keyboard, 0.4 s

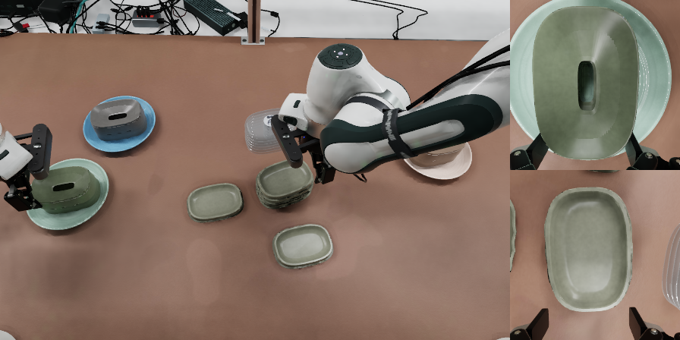R 146 735 445, 1 100 1, -36 0 93, 88. L -511 748 380, 0 100 0, 21 0 -98, 83. Camera 802, 1 86 51, 100 -1 0

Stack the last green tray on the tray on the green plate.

R> d12 s53 e3 L> f4 x13
